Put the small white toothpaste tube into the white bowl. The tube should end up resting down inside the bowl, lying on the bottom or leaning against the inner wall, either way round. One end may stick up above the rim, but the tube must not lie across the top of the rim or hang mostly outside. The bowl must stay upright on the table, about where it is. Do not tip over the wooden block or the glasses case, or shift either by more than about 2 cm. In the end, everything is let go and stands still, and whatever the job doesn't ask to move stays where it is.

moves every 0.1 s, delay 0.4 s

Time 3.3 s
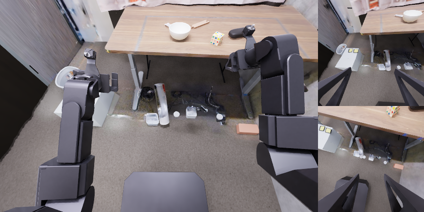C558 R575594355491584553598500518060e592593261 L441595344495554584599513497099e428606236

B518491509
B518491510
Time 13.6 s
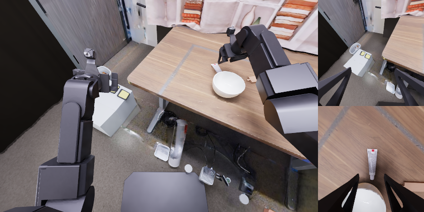C558 R580610381493595531598500519060e594571287 L441595345495554584599513498099e428606236

R494507506
R495506505
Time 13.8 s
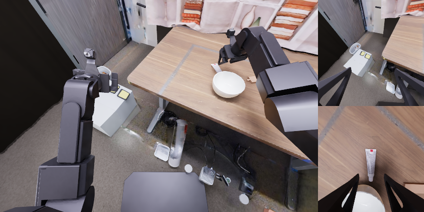C558 R581612382493595531598501519060e593570288 L441595345495554584599513498099e428606236

R495503503
R495501502e499495505
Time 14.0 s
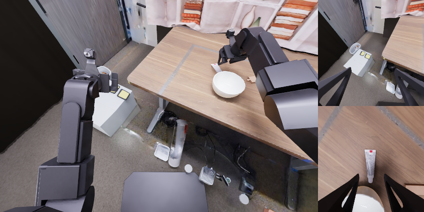C558 R581614383493595530598501518060e593569290 L441595345495554584599513498099e428606236

R494499503e499495504
R498498502
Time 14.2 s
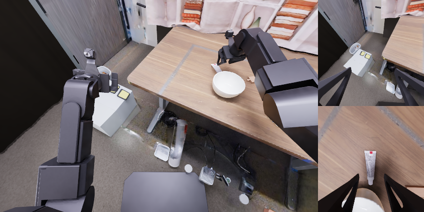C558 R581615383493595529598501518060e592568290 L441595345495554584599513498099e428606236

R501498502
R501498502
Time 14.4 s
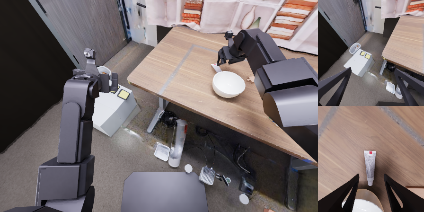C558 R580616384493595529598502518060e592568291 L441595344495554584599513498099e428606236

R501498501
hold
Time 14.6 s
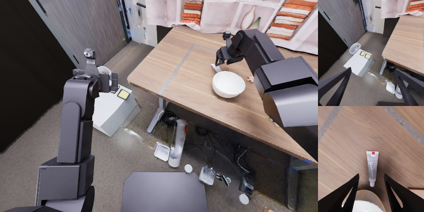C558 R579616384493596529598502520060e592567291 L441595344495554584599513498099e428606236

hold
hold
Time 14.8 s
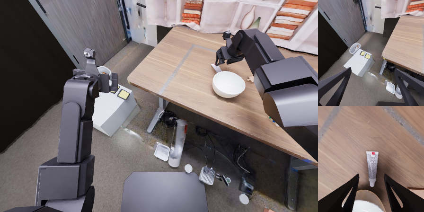C558 R579616384493596529598502519060e592567291 L441595344495554584599513498099e428606236

R500515503499500499500
R500529507499500498500
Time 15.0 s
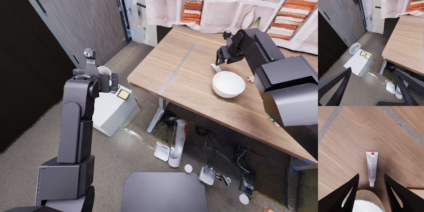C558 R579615384493595529598501519060e592567292 L441595344495554584599513498099e428606236

R498535502496501499500
R492534498495501500500
R493525497497500501495
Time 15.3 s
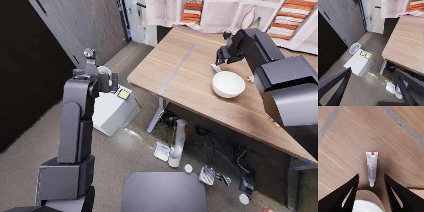C558 R580616385493595530598501519060e592566292 L441595344495554584599513498099e428606236

R496516497498500501495
R497508499499500500490
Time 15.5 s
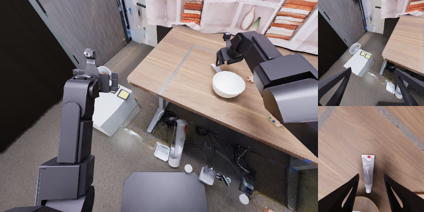C558 R581620387496595531598499518060e590564294 L441595344495554584599513498099e428606236

R496503499499499500490
R493500501500499501490
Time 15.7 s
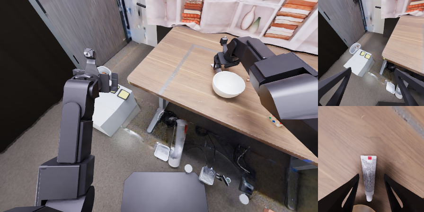C558 R580626387496596529598499518060e588563296 L441595344495554584599513498099e428606236

R493501501500499501490
R493501501500499501490
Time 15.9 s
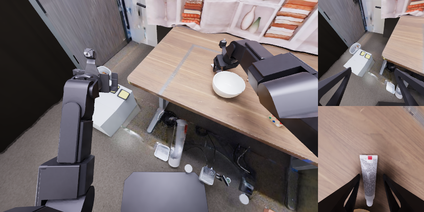C558 R581629386496596528598499517054e588562297 L441595344495554584599513498099e428606236

R494501500500499501490
R494500500500500501490
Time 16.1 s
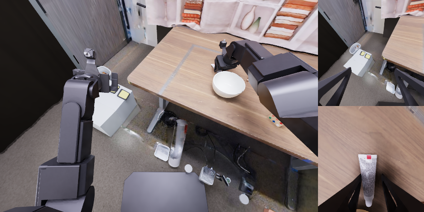C558 R581629386496596528598499517045e587562297 L441595344495554584599513498099e428606236

R497501500500500500490
R497501500500499500495
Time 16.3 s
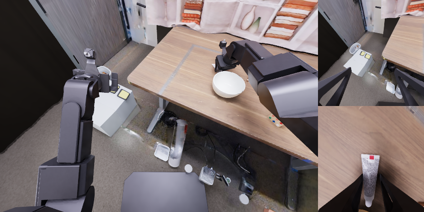C558 R581629386496596528598499518037e587562297 L441595344495554584599513498099e428606236

R498502499500500501490
R499501500500500500495
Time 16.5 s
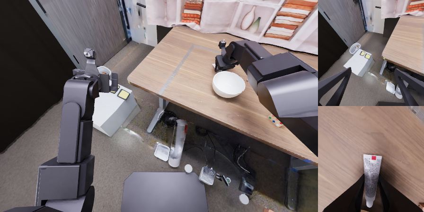C558 R580629386496596528598499518032e587562297 L441595344495554584599513498099e428606236

R499501500500500500495
R499487505500500500495
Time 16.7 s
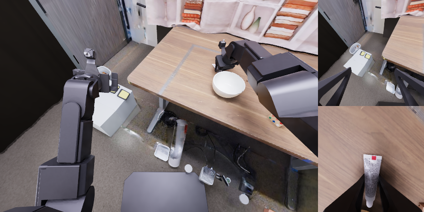C558 R580629386496596528598499518031e587562297 L441595344495554584599513498099e428606236

R499475508500500500505
R500456513497500499500
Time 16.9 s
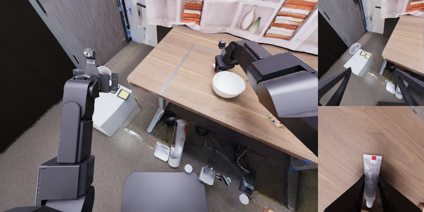C558 R580629386496596528598499518030e587562297 L441595344495554584599513498099e428606236

R501441516495500499500
R501436509494500499500
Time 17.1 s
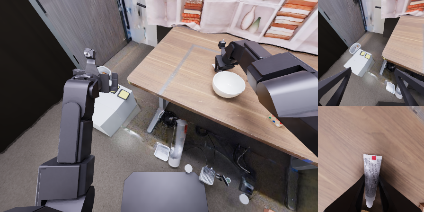C558 R580629386496596527598499518030e587562297 L441595344495554584599513498099e428606236

R500445495492500499500
R502467480494500499500
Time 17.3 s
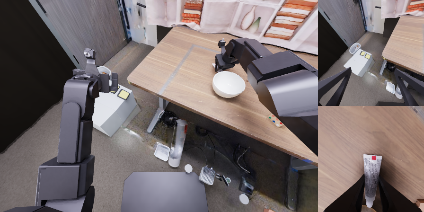C558 R580626386497597523598499519030e587560298 L441595344495554584599513498099e428606236

R505480471495500499500
R512489470497500498500
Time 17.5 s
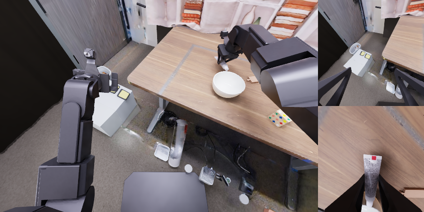C558 R579613388498598518598499519030e586555301 L441595344495554584599513498099e428606236

R530495466495498487500
R519494464495498492500
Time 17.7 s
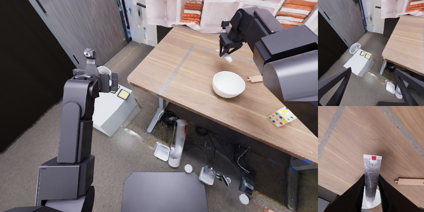C558 R577603386498599510598500520030e587553302 L441595344495554584599513498099e428606236

R510494468495498495500
R507499467495497496500
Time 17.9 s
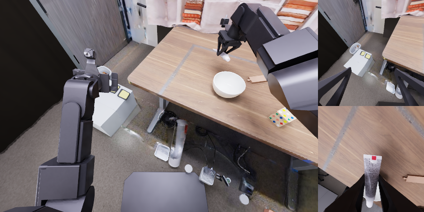C558 R573601380491599506598508519030e593553299 L441595344495554584599513498099e429606236

R508501469495498496500
R510502471495499497500e519483490
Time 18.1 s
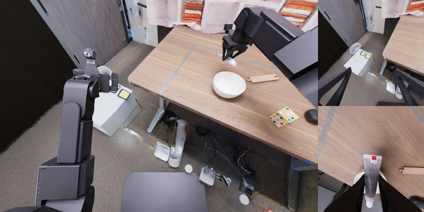C558 R577601373497600501598503518031e601547296 L441595345495554584599513498099e428606236

R510499479497500497500
R510498485499500497500
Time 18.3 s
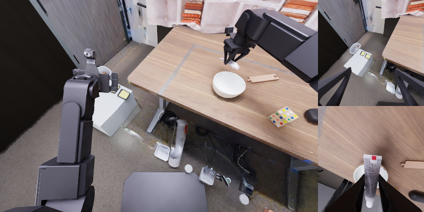C558 R576601366498600497598502519031e606543295 L441595345495554584599513498099e428606236

R508501486498500499500
R510504486e508485497
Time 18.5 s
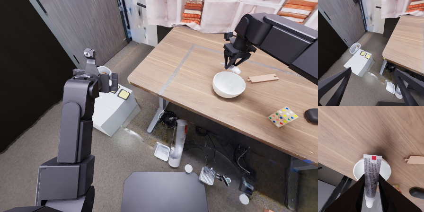C558 R576602360500600492598502520031e609541293 L441595345495554584599513498099e428606236

R511503488498501498500e508482498
R515497492499501496500
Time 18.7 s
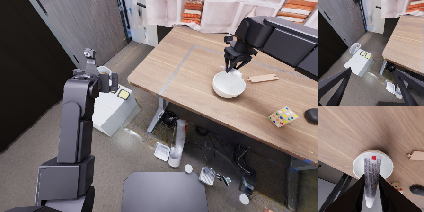C558 R576602356501599490598501521031e611539292 L441595345495554584599513498099e428606236

R510497494
R509501492499501499500
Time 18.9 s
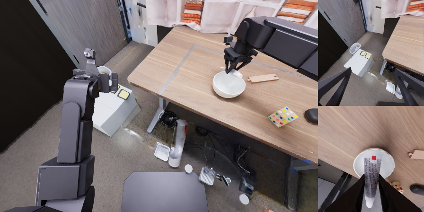C558 R575603354500599489598502521031e612538292 L441595345495554584599513498099e428606236

R510502490e505484499
R510502492498502499500e504480501
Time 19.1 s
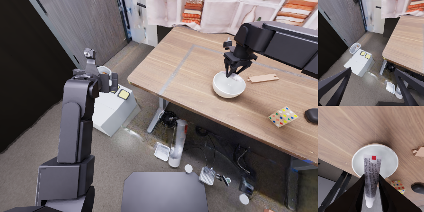C558 R576604352502599487598501522031e612535292 L441595345495554584599513498099e428606236

R515496497500501496500
R512495501
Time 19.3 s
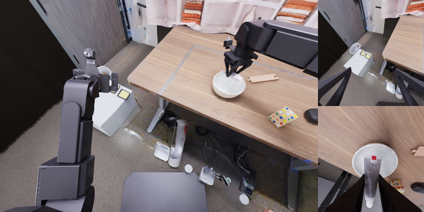C558 R576604351503599487598500522031e613534292 L441595345495554584599513498099e428606236

R511498498
R511498498
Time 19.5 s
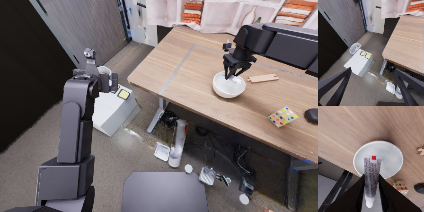C558 R575606349501599485598502522031e613533292 L441595345495554584599513498099e428606236

R511498499
R508498500
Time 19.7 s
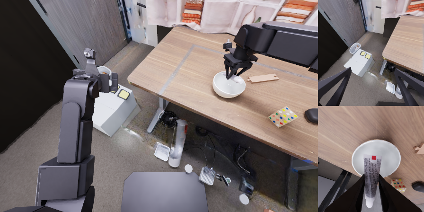C558 R576605349503599485598500522031e612530293 L441595345495554584599513498099e428606236

R503498501
hold
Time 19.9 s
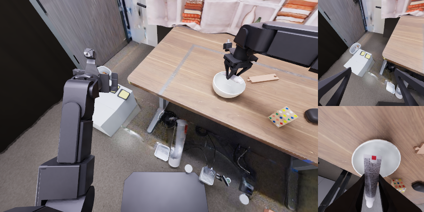C558 R576605349503599485598500522031e613530293 L441595345495554584599513498099e428606236

hold
hold
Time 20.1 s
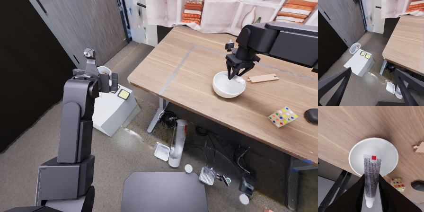C558 R578605348504599485598500521031e614530292 L441595345495554584599513498099e428606236

hold
R503515498500500501500
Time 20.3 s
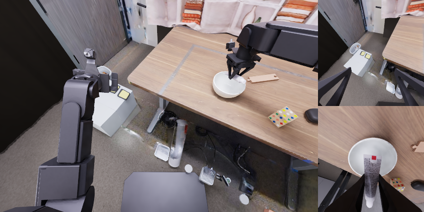C558 R578604349504599485598499520031e614530292 L441595345495554584599513498099e428606236

R505530497
R505529494
R503529493497502500500e493506505
R498525499e490503508
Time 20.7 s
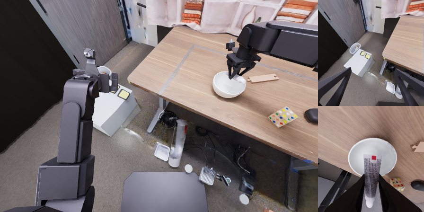C558 R578604349503599486598500521031e614530292 L441595345495554584599513498099e428606236

R501518501
R495512503
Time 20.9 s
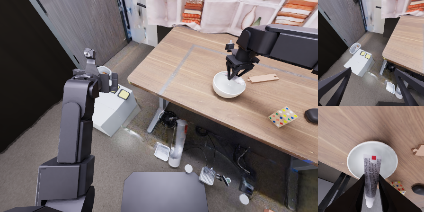C558 R579609349503599487598500521031e614531292 L441595345495554584599513498099e428606236

R490509501499498501519
R491507500499498500519
